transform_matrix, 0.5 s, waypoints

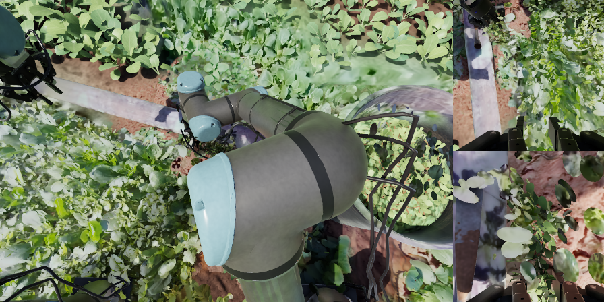R 522 84 283, -20 5 -98, -95 23 21, 34. L 529 430 595, -7 -16 -99, -91 42 0, 34. Camera 166 -50 1135, 37 3 -93, 3 -100 -2
right matrix: -0.239 -0.950 -0.199 0.522 -0.971 0.234 0.051 0.084 -0.001 0.206 -0.979 0.283; gripper: 0.034
left matrix: -0.417 -0.906 -0.070 0.529 -0.892 0.423 -0.157 0.430 0.172 -0.003 -0.985 0.595; gripper: 0.034

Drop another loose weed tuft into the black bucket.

right matrix: -0.238 -0.950 -0.201 0.521 -0.971 0.233 0.051 0.084 -0.002 0.207 -0.978 0.282; gripper: 0.000
left gripper: 0.033
